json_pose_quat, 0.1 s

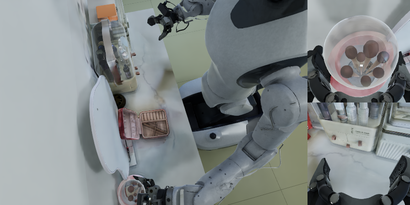R 248 -345 188, 93 24 -28, 25 -97 -2, 121. L 511 395 176, 90 -26 -35, -28 -96 0, 114. Camera 401 309 961, -8 -32 -94, -97 24 0
{"right": {"position": [0.248, -0.345, 0.188], "rotation": [0.083, -0.793, -0.093, -0.596], "gripper": 0.121}, "left": {"position": [0.511, 0.395, 0.176], "rotation": [0.078, 0.813, -0.116, 0.565], "gripper": 0.114}}

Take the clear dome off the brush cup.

{"left": {"position": [0.511, 0.394, 0.189], "rotation": [0.079, 0.813, -0.115, 0.565], "gripper": 0.073}}
